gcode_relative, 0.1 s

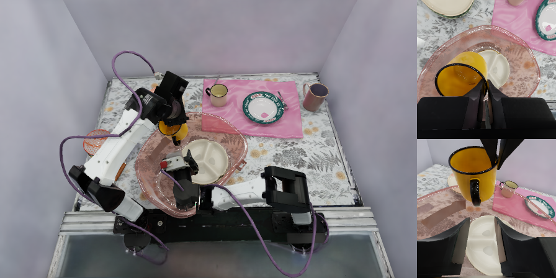R 196 125 213, 99 16 3, 15 -97 21, 41. L 294 127 278, 59 -8 -81, 13 -97 20, 5. Camera -183 16 952, 51 2 -86, 0 -100 -3

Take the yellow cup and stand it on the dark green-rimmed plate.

T1 G91 G1 X0.7 Y2.2 Z1.2 A-0.1 B-0.3 C0.0 S41.9
T2 G91 G1 X0.0 Y0.0 Z0.0 A0.0 B0.0 C0.0 S0.0
